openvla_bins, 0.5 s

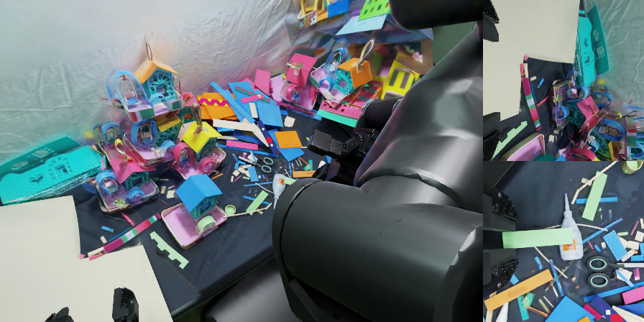R 207 77 876, -36 40 84, 33 -79 51, 21. L -284 256 575, -36 -34 87, 92 -27 27, 82. Camera 805, 13 -55 -83

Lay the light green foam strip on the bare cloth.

142 169 136 124 105 77 62 128 128 128 128 128 128 255
